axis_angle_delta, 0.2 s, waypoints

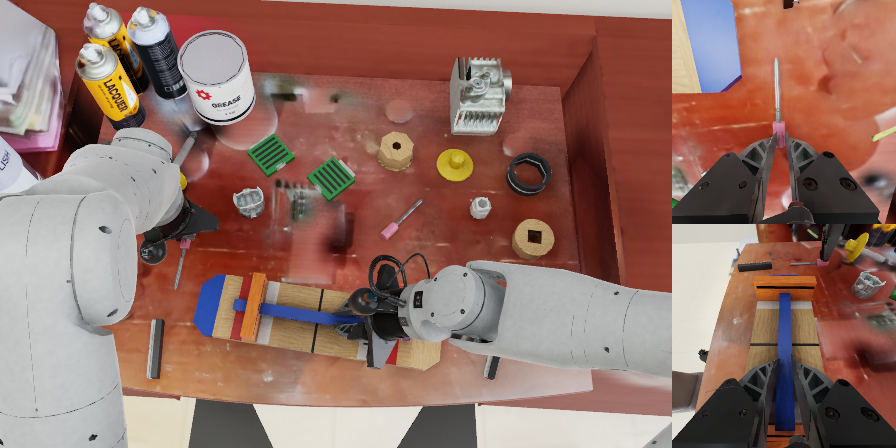R 322 0 44, 7 66 -75, 99 -10 0, 18. L 450 255 29, 7 -1 -100, 10 99 -1, 13. Camera 103 -12 972, 38 2 -93, 6 -100 0

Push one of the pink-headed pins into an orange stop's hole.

right position: -0.1 -0.1 -0.2; rotation: -0.91 0.32 0.27 0.2; gripper: 0.0
left position: 0.0 0.0 0.9; rotation: 0.88 -0.28 -0.39 0.1; gripper: 0.0
